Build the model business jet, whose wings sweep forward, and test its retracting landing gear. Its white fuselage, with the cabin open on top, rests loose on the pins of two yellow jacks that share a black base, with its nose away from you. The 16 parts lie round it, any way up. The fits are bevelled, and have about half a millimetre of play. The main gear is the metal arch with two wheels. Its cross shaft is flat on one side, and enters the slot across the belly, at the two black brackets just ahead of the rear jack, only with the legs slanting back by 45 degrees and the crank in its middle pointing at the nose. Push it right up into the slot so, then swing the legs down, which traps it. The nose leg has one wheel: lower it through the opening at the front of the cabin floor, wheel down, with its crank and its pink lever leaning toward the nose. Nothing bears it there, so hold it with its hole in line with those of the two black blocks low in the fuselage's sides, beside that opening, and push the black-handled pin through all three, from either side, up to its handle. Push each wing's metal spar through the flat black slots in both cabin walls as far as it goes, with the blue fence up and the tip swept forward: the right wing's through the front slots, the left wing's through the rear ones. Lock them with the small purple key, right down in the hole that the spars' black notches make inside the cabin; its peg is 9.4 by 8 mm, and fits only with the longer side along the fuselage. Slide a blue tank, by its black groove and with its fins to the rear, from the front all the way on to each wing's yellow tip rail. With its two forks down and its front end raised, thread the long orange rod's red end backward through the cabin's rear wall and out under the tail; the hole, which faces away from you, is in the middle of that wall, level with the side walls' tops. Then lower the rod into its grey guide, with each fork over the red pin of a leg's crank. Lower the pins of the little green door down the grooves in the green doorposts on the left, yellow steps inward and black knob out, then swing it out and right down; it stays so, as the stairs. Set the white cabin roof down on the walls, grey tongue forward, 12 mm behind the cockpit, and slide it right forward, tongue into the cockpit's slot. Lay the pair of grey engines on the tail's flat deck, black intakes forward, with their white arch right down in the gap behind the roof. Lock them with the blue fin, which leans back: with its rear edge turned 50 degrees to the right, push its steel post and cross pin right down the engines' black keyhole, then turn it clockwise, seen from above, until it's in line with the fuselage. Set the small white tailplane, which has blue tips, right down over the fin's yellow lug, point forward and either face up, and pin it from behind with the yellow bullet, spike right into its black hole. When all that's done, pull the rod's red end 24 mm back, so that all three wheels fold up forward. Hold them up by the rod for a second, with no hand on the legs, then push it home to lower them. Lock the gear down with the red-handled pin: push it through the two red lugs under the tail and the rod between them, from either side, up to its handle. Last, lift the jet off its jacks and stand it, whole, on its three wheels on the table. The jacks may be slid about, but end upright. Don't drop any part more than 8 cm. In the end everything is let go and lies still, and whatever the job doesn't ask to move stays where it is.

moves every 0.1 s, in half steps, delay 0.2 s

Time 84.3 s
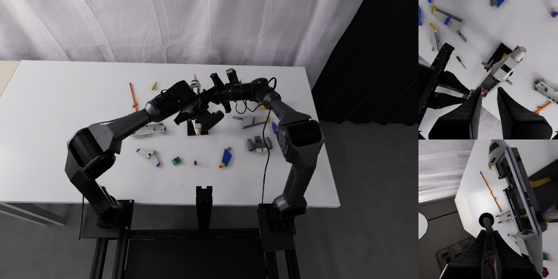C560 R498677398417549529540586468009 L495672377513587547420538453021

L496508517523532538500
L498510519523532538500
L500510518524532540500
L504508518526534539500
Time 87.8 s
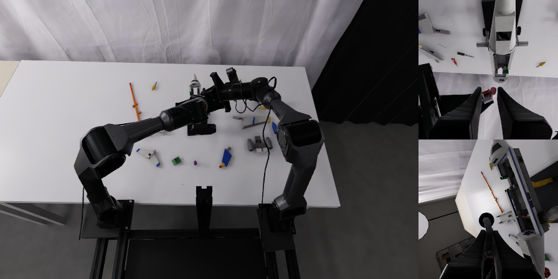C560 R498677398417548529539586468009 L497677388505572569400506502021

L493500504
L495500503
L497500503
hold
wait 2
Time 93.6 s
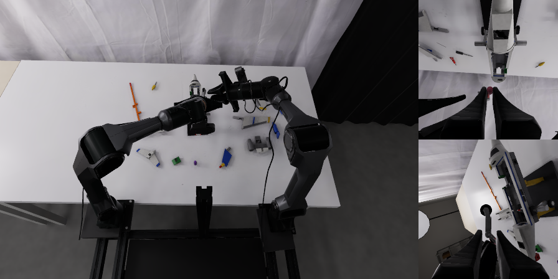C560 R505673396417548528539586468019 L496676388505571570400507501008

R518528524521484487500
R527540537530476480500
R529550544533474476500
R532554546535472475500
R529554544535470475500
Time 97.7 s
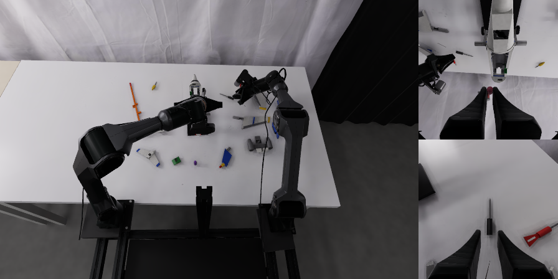C560 R536719435443575532549500587023 L496676388505571570400507501008

hold
R493512504
R487524507
R483530508
R487522505
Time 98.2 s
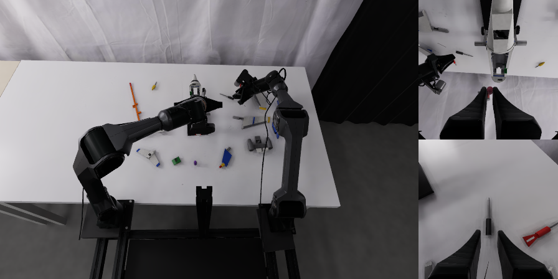C560 R537720435443576533549499587023 L496676388505571570400507501008

R484516504
R485510506
R485510506
R485512506
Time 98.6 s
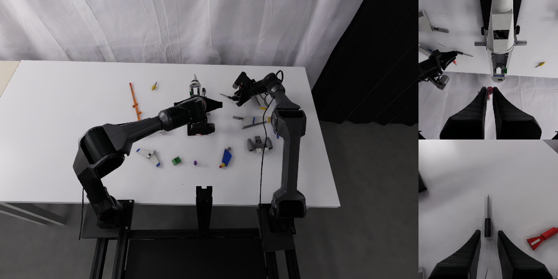C560 R535724436444576532549499587023 L496676388505571570400507501008

R484514504
R485514506
R486508503
R488502503
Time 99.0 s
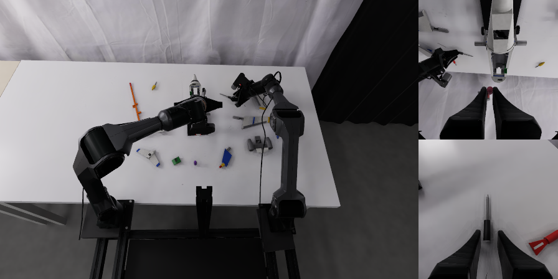C560 R534727437444576532549499587023 L496676388505571570400507501008

R490498500
R492496500
R492496500
R492496500
R492498500
R494498499
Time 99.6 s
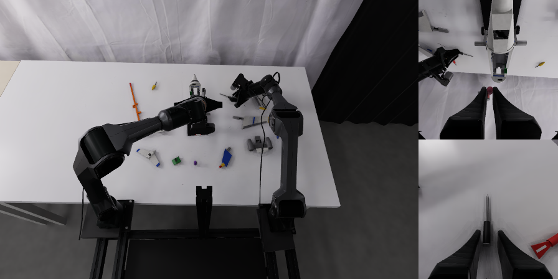C560 R534727437444576532549499587023 L496676388505571570400507501008

hold
hold
hold
hold
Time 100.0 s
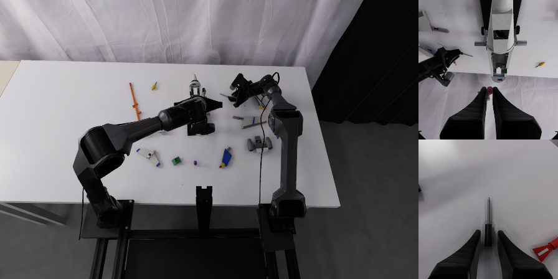C560 R533727437443576532549500587023 L496676388505571570400507501008

R502500500500502500477
R502500500500502500477
R502500500500502500489
R500500500500500500492
R500500498500500498492
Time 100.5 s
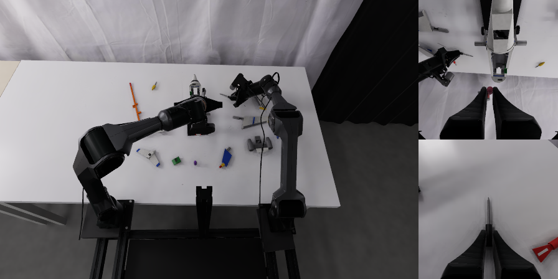C560 R533727437443575533550500587009 L496676388505571570400507501008

R501500498500500498492
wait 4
R504478499 L499500506498488490493
R506454499 L497500515495476479493
R514432490502506491492 L496498519493468471493
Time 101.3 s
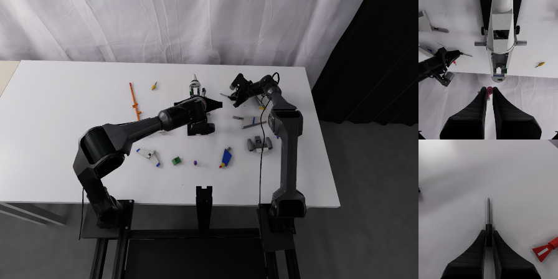C560 R533727437444576533550499587008 L496676388505571570400507500008

R521414483505510485492 L497500521491464469493
R522422482504510483492 L498504519492470475493
R537432485508514475492 L498506519490466476493
R551442488513518468492 L497508521489462472493
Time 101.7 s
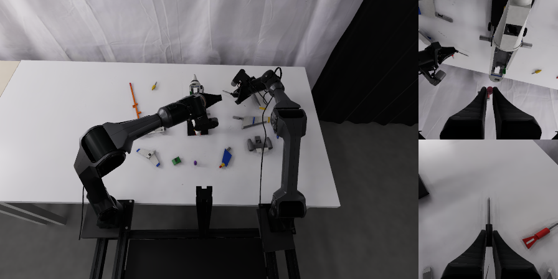C560 R536716435450579535552495585008 L496675391506572569404522485008

R566464503518522463492 L495506522488458468493
R573482522522522462492 L493506522488458466493
R574498536526518463492 L495506524488458466493
R574504542528516462492 L495506524488458466493
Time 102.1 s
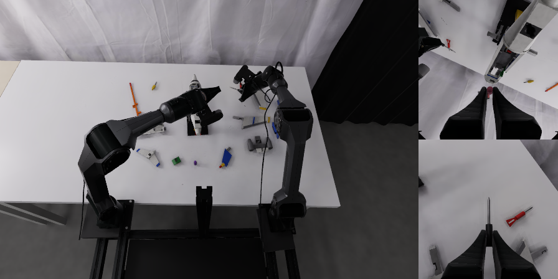C560 R546710434473584547557475578008 L495675395504575566415537463008

R567498546532512463492 L495506524488456466493
R559488550537508466492 L495506522488456466493
R545478551540500468492 L495506522488456466493
R534470549542496471492 L495506522488458466493
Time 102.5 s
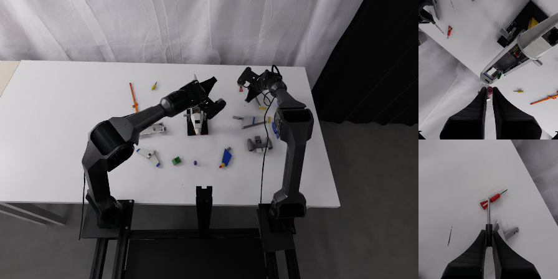C560 R556712439491580559555455570008 L495675399503577563431548446008

R517462545543490475492 L495506522488458466493
R504458542544486477492 L497506523488458466493
R484456537543478481492 L497506523488456466493
R471454532541474484492 L497506523487456464493
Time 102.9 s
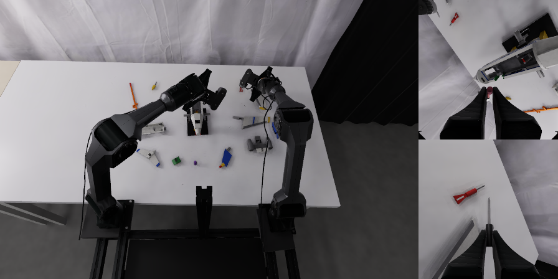C560 R561709446499565576540431560008 L494675403504580560457556429008

R454456523538468489492 L497506521487456464493
R442458516537464491492 L497504521487458464493
R429464505532458496492 L497504521490458465493
R420470494529456499492 L497504523490458465493
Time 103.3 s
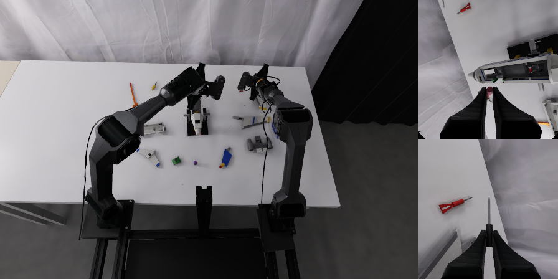C560 R555705449491552585526419552008 L493675406505582557481557420008

R415476481523454503492 L499506523487458464493
R411480472519452504492 L499506523487458464493
R411484464514454507492 L499504521487458464493
R414488457510454508492 L499504521488458466493
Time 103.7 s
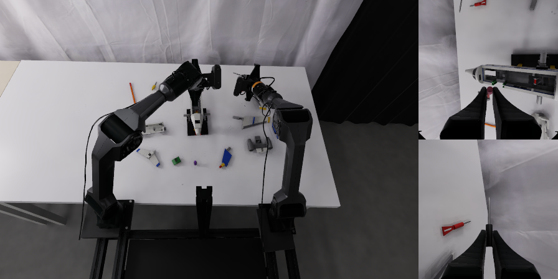C560 R542703446467541585512412546008 L492676411508583555513554417008

R436490466508466506492 L499504515492470475493
R441492461504468509492 L499504515492470475493
R437496453502464510492 L500504516492470473493
R447496459500470508492 L502502516492474477493
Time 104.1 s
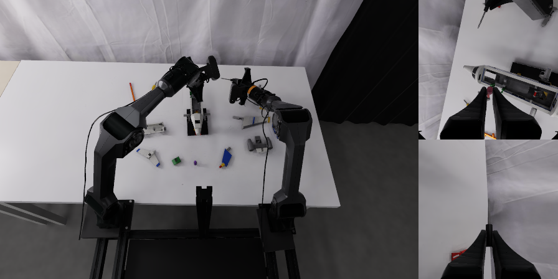C560 R530704440449537578505411546008 L491676413510584553534548419008

R447498451498468509492 L502502516492472475493
R446502445496466509492 L502502518492470473493
R453500450496470509492 L500502516492472475493
R452498456496474509492 L498504517490468474493
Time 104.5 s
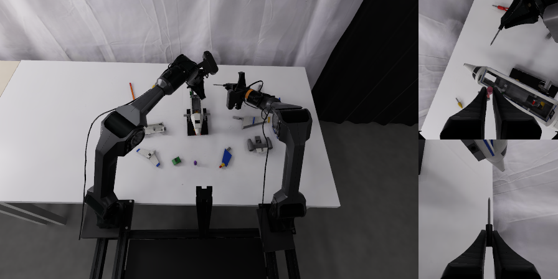C560 R522705432434536566500412548008 L491676416513584553551540424008

R449498461496478507492 L498502519489466470493
R463496474498486507492 L499502523490462465493
R478496485499492504492 L499502523489460464493
R490494494 L502502524489458464493
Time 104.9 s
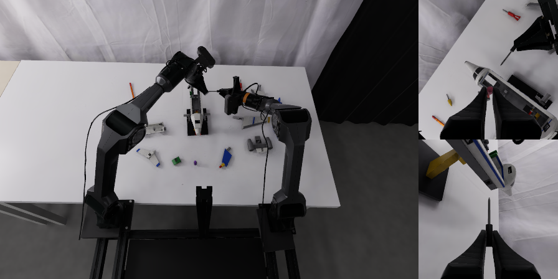C560 R516706426427536558497413549008 L491676418515584552567530432008

R498494500 L502500526491458461493
R498492500 L502500526491458461493
R498492500 L503498528491458461493
R498492500 L505502530493460463493
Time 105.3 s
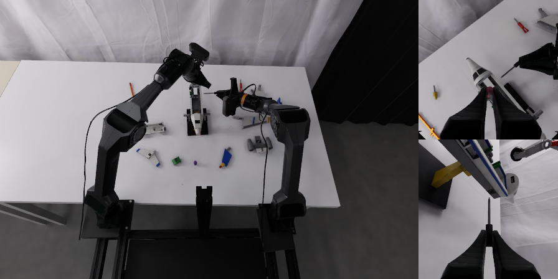C560 R515706426426536557496413549008 L489677421518584551584513448008

R499494502 L506506532493460463493
R500494502 L506506523495472472493
R500496502 L504510518498484482493
L505512513500492490493
